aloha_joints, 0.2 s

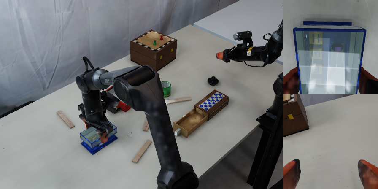R joints -30 94 -15 -31 -49 23, 322 -388 106, 89 -8 -45, -19 -96 -20, 71. L joints 4 119 -80 -2 58 88, 383 268 51, -1 -1 -100, -100 1 1, 68. Camera -301 715 870, 56 -54 -63, -70 -72 0
[0.073, 2.083, -1.392, -0.035, 1.006, 1.535, 0.68, -0.526, 1.642, -0.255, -0.535, -0.852, 0.398, 0.71]

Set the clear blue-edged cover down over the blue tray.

[0.060, 2.092, -1.383, -0.027, 0.982, 1.525, 0.62, -0.526, 1.642, -0.255, -0.535, -0.852, 0.398, 0.71]
